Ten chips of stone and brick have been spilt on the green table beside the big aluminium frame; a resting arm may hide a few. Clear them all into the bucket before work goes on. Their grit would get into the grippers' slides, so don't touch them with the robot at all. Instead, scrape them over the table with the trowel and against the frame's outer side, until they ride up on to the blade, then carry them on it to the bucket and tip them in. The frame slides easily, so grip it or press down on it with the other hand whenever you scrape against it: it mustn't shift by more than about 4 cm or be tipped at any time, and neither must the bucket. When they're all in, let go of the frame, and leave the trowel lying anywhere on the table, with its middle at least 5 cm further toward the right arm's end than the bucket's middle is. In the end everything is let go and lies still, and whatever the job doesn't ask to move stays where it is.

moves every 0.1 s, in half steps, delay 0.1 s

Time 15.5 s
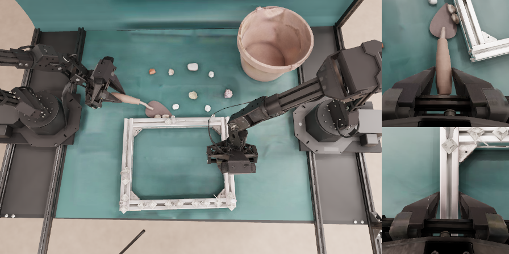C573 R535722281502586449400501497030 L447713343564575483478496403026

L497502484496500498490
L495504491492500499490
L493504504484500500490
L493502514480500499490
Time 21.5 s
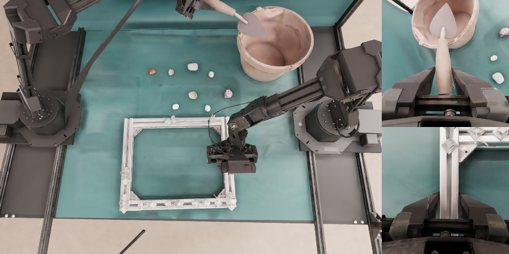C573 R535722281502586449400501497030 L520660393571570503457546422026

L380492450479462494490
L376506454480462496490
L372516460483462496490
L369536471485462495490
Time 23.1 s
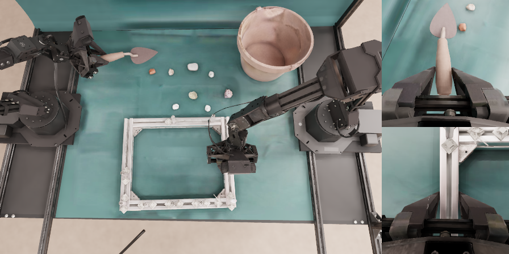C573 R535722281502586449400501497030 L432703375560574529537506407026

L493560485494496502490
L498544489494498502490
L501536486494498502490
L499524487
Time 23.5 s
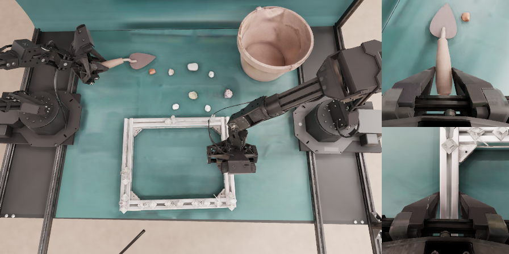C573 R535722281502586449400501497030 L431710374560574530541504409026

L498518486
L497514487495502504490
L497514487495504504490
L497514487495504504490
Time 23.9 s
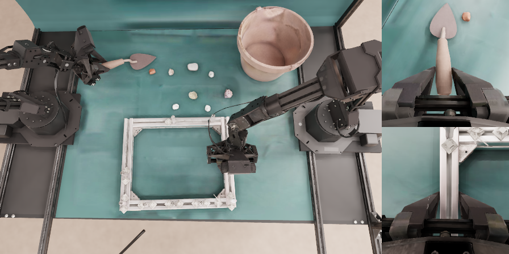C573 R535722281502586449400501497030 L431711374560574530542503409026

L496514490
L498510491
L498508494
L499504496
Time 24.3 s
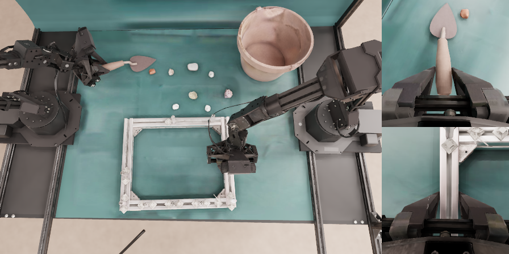C573 R535722281502586449400501497030 L431712373559575528541502409026

L499504496
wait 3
L499502496501500502508
L500500494
L508498488
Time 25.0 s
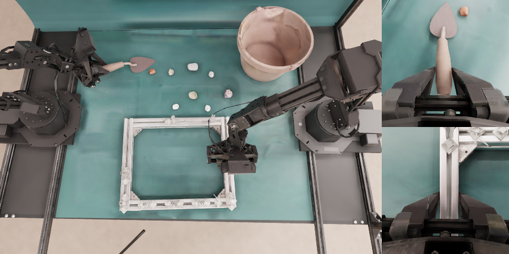C573 R535722281502586449400501497030 L431713372559576528540502409027

L514496483502502499500
L526496475502508499500
L533498471502510499500
L548496469502520499500
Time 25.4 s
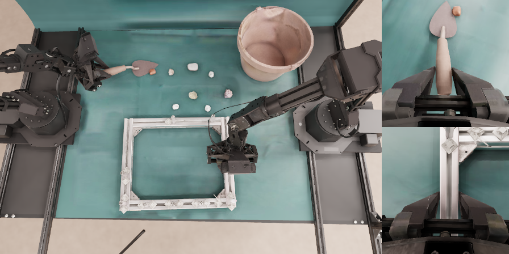C573 R535722281502586449400501497030 L434713368560576526536503407027

L553496470500526497500
L561494473500530497500
L567488479502530496500
L569486479503532495500
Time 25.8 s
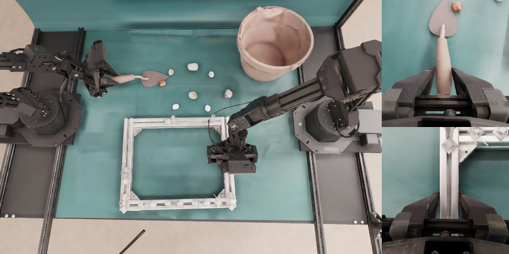C573 R535722281502586449400501497030 L443714360563577514519502402027

L572486480503532495500
L574484481502530496500
L574484481503530495500
L571484478503530495500
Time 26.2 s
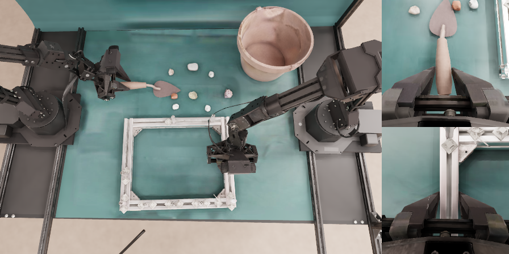C573 R535722281502586449400501497030 L452714356564576503501502400027

L570484477502532493500
L558484476503534495500
L549486474502534496500
L536484477502526496500
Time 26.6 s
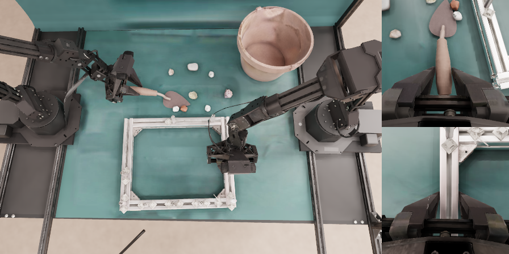C573 R535722281502586449400501497030 L462714350564576490482502402027

L526484478500518494500
L519486479503510495500
L517488480503506495500
L514488480502504496490
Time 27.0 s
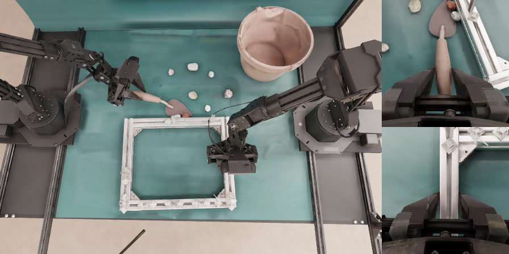C573 R535722281502586449400501497030 L464714345563576483471502404027

L511490482
L508490493499500496490
L506490498496500495490
L505492509489500496490
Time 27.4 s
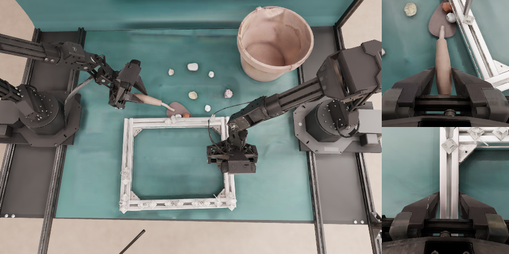C573 R535722281502586449400501497030 L465714343563576482470502405027

L506492519482500494490
L506480532476500494490
L507470542472500495490
L510446555475498495490
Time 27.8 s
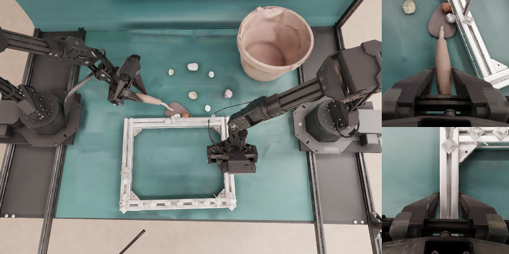C573 R535722281502586449400501497030 L464714344562573472470490405027

L508434562482498497490
L509438556492500497490
L508448546
L508462530502498493490
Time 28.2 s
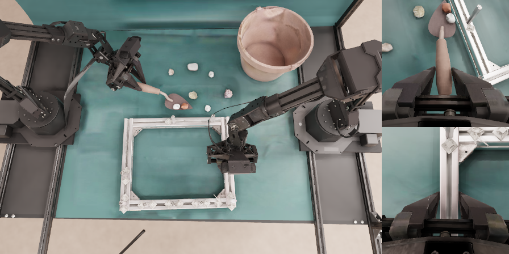C573 R535722281502586449400501497030 L464707351561570463470478407027

L510470523503498495490
L509474519505496493490
L510476518505496493490
L510476518503496492490
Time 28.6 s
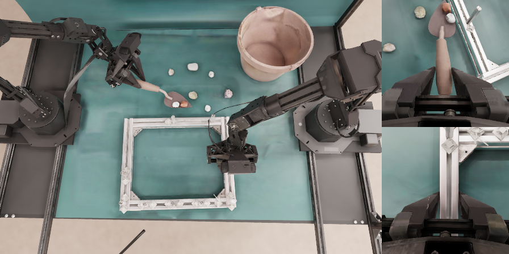C573 R535722281502586449400501497030 L464706352560570462470477408027

L510476518503496492490
L507480515503496495490
L505488509
L504494505
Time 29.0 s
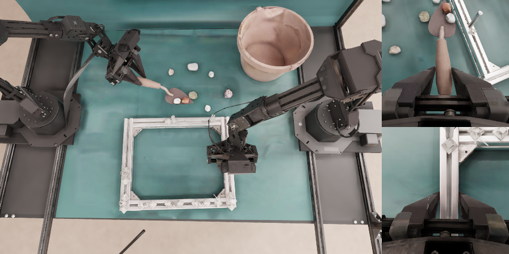C573 R535722281502586449400501497030 L465703354563569464470479407027

L503498503
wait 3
L508488503
L514476507502500499490
L529446515505498496490
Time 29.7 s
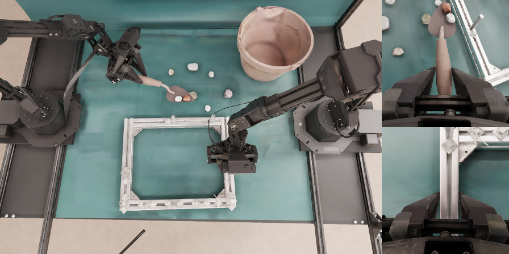C573 R535722281502586449400501497030 L466702355564569465472479406027

L543422519507498496490
L563400530509498495490
L576392532509500495490
L586390542510498496490
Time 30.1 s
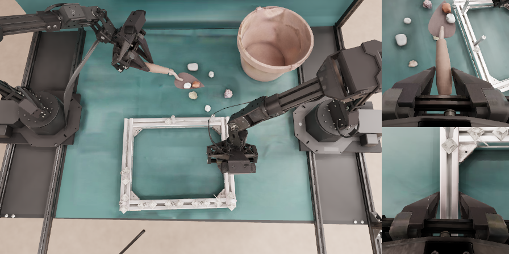C573 R535722281502586449400501497030 L474688361566568470475482405027

L596392546510498496490
L604406553511500498490
L607418553514500498490
L611438557520500499490
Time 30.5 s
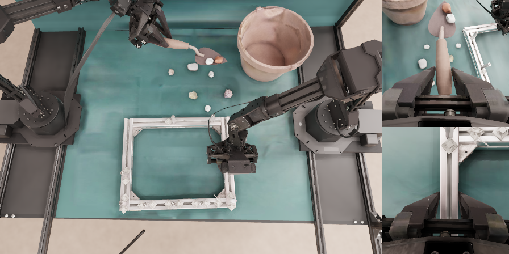C573 R535722281502586449400501497030 L491669371569568475478487403027

L614452558524500500490
L618462559530500501490
L618468559531498502490
L611472557535500501490
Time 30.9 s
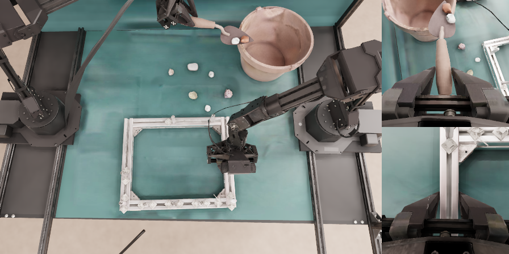C573 R535722281502586449400501497030 L512661384568572488480502402027

L603476551537504500490
L584482541541512499490
L567488532544518496490
L551494522546526495490
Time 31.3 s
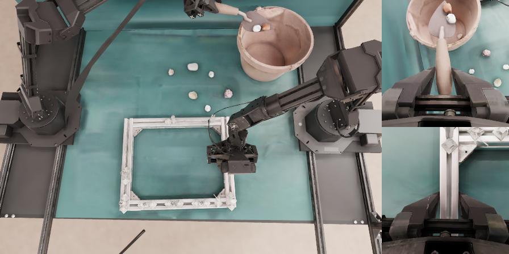C573 R535722281502586449400501497030 L526660392567575499476520405027

L543500519547530493490
L537500518547530493490
L537498515549530492490
L537500513547530493490
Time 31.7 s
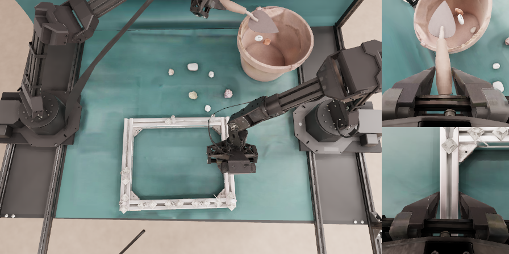C573 R535722281502586449400501497030 L532663397568573506460544420027

L537498513547530493490
L532498507543526492490
L527496506539522490490
L513492497527514492490
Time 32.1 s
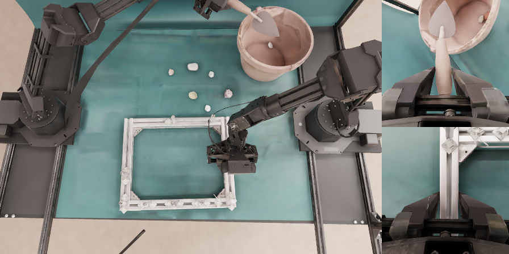C573 R535722281502586449400501497030 L537665400571569512448564443027

L502492490516506494490
L482464479497498497490
L464432473486492496490
L440414470473484497490
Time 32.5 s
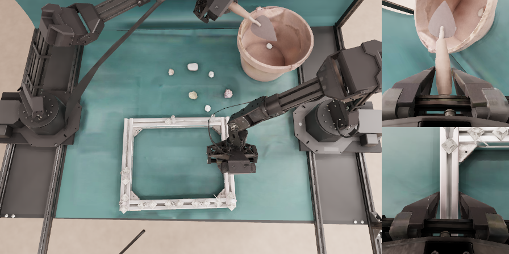C573 R535722281502586449400501497030 L535667399571570512446564445027

L424414471465480499490
L401438477465478499490
L385460481467476499490
L375482478473474500490
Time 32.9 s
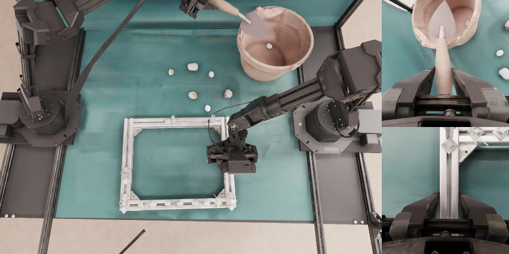C573 R535722281502586449400501497030 L523660395568573505452550428027

L373496478476474500490
L381516479475476498490
L391532484473474497490
L411564495471470494490
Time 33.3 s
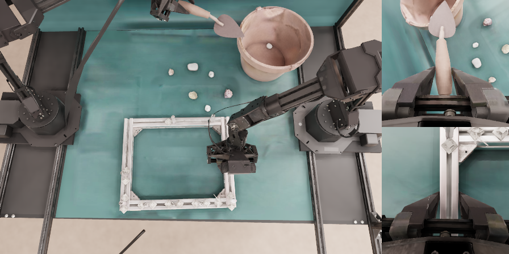C573 R535722281502586449400501497030 L502662391567574503463536414027

L432588501470470489490
L453612507468470488490
L462628512465468488490
L466634513464466486490
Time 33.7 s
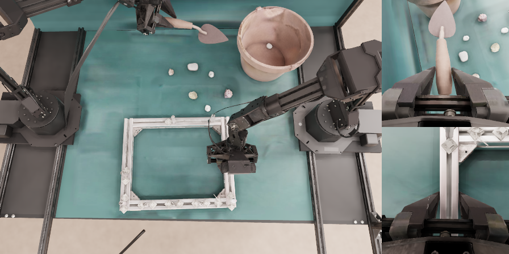C573 R535722281502586449400501497030 L490680392572570500483518403027

L468646512463466487490
L469636511465470488490
L474624507470476489490
L481600503477484488490
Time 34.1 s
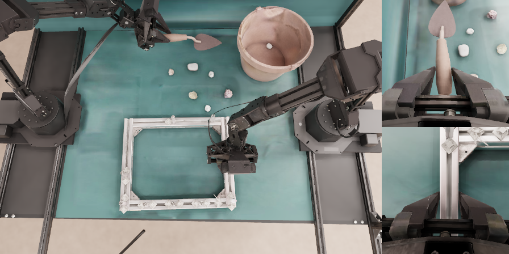C573 R535722281502586449400501497030 L486700395577564500498503400027

L486586496483492486490
L491566492488498486490
L492554488491500487490
L492540488492500491490
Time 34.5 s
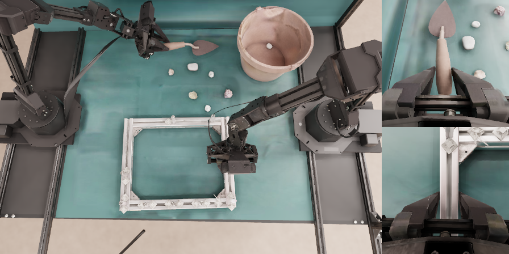C573 R535722281502586449400501497030 L485713396583556499502495400027

L492528488493500495490
L492518488
L494514487
L494512487
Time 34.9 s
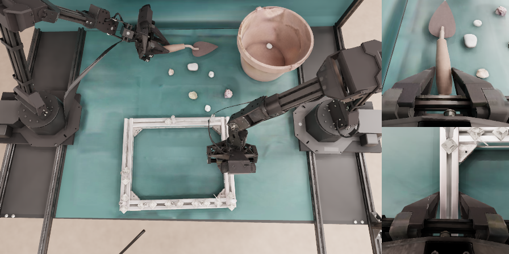C573 R535722281502586449400501497030 L485716396585553499503493400027

L494510487
L494510487
L493510485
L495510488
L496506493
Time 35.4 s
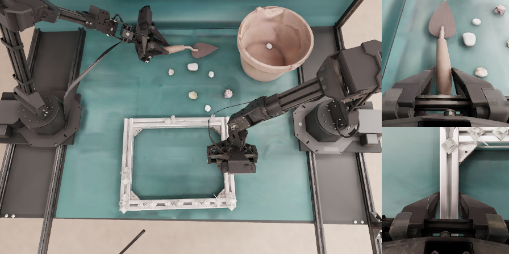C573 R535722281502586449400501497030 L484717395585553498503492400027

L499504496
hold
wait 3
L500504500
L501510502
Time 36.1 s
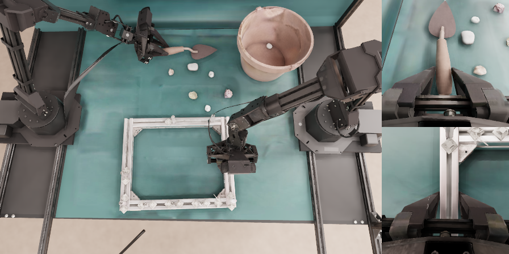C573 R535722281502586449400501497030 L484717394584554497502492400027

L501512504497500500490
L502510506
L502506509496498498514
L502504509494496500510
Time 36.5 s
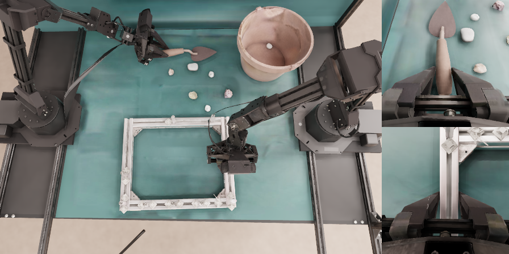C573 R535722281502586449400501497030 L483719394584554496501490401028

L504508507487490498506
L506508510480486496500
L505506509479488494500
L504506510483490496500
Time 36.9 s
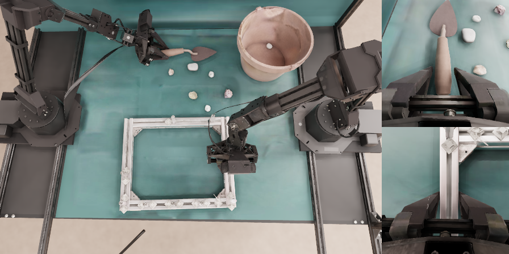C573 R535722281502586449400501497030 L484722393585552495506479402036

L503500513492492497500
L502496514
L501500513500496500464
L502498511500498500464
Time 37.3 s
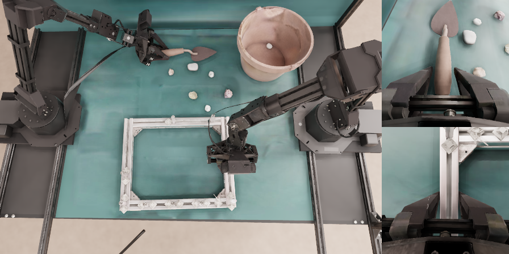C573 R535722281502586449400501497030 L484722394586551495508476403031

L501498510500498500475
L501498510500498500475
L499498508500498500475
L501492507
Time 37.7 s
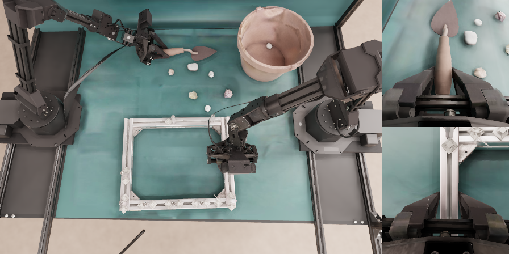C573 R535722281502586449400501497030 L484722394586551495509475404025

L501486504501500502490
L510474502505506506490
L514462501509510511490
L527454498514516517490
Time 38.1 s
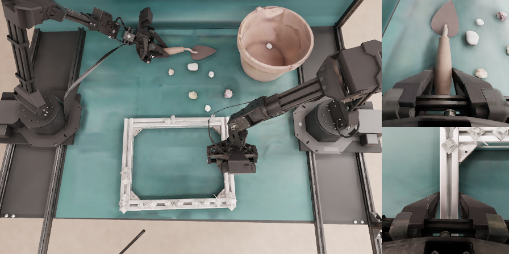C573 R535722281502586449400501497030 L484721395584554494510475404025

L536452493520522520490
L546450489521528521490
L546454486522530523490
L544462486523528520490
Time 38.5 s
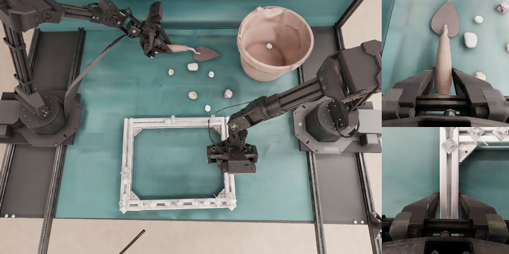C573 R535722281502586449400501497030 L489717395573567489501483402025

L540468489524526519490
L535470491519520513490
L527474492515514508490
L519478494510510502490
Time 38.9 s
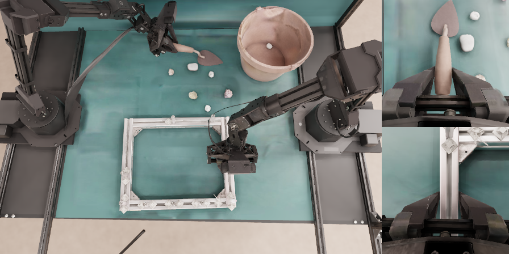C573 R535722281502586449400501497030 L493715394565575488492491401025

L513484494506506500490
L512486492
L513486491
L513486491
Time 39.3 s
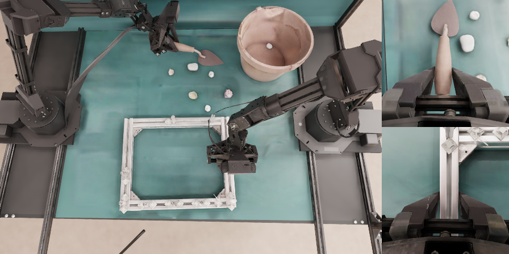C573 R535722281502586449400501497030 L493715395563577488490492401025

L512486492
L509488495
L504488502
L504488505
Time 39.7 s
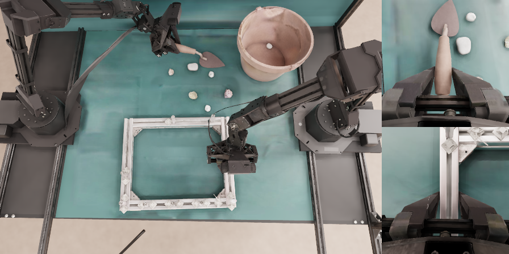C573 R535722281502586449400501497030 L495714393563577487488493401025

L501492504
L500496503
L500498503
L498500501
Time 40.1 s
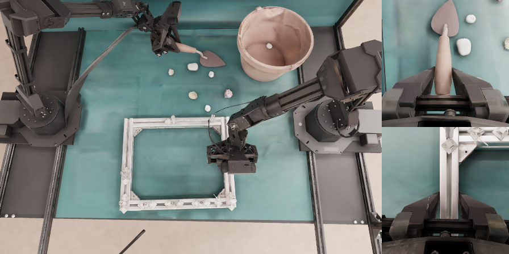C573 R535722281502586449400501497030 L495713393564576488489494401025

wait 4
L500504497500504500490
L499508496501506502490
L499512490503508503509
L500518484503510503500
L501518470503510503500
L502516456500508503500
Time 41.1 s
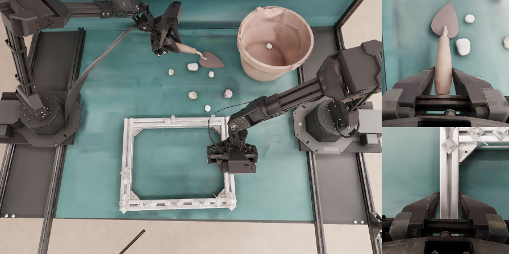C573 R535722281502586449400501497030 L495713393563576487486495401026

L496516437498508504500
L493516424498510504500
L489518420500512503500
L487516421500512503500
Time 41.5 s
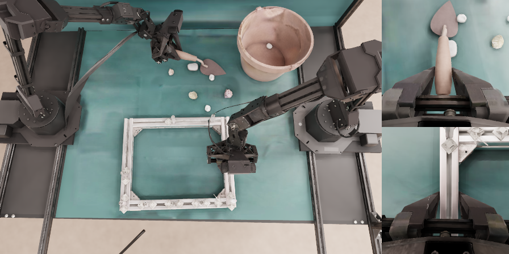C573 R535722281502586449400501497030 L496714382563576485482495402026

L486518420498510504500
L483518422498510504500
L484516421498512504500
L483518419498512504500
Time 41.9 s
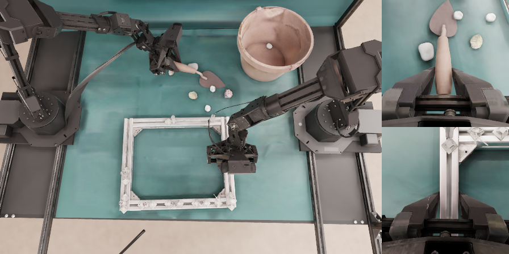C573 R535722281502586449400501497030 L495714372562576482477496403026

L484520418500510506500
L484518418500508506500
L487520424500504506500
L488520428497500505500
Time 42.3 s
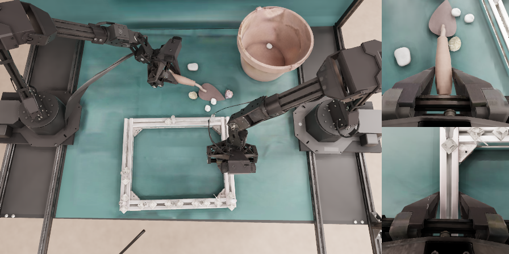C573 R535722281502586449400501497030 L494714360561577480474496404026

L490520440497496505500
L489522451498496507500
L489520460500498506500
L487522461500498506500
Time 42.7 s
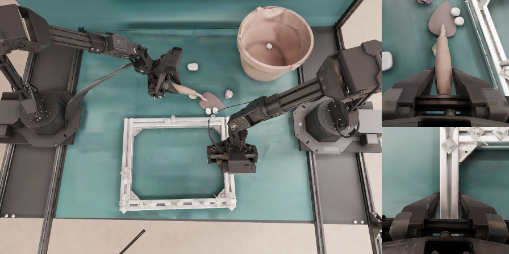C573 R535722281502586449400501497030 L495714350562576482476496403026

L488520462
L487522461498502507500
L485524465498502507490
L485522465500502506490
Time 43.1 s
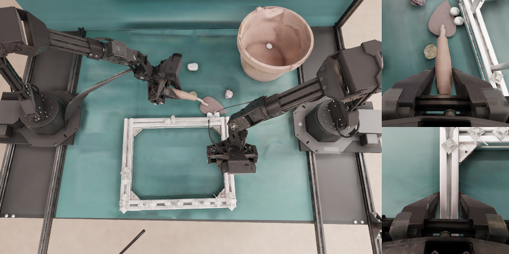C573 R535722281502586449400501497030 L495714346562576483478496403026

L486524475498502507490
L486524483495504507490
L485524497487504506490
L485524513481502506490
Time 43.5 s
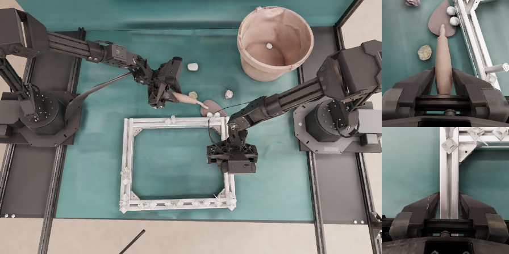C573 R535722281502586449400501497030 L495714343562576481477495403026

L487514530473500505490
L492500539467498505490
L495476546471500504490
L495460549479500503490
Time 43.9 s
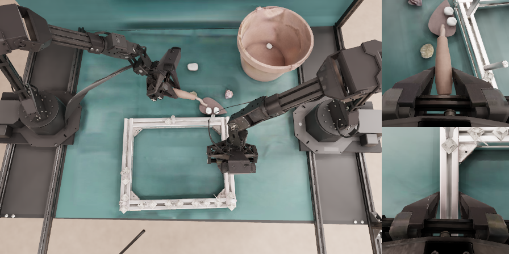C573 R535722281502586449400501497030 L494712348563572470478479405026

L493466541487502503490
L495472531494502502490
L497484515
L498496507
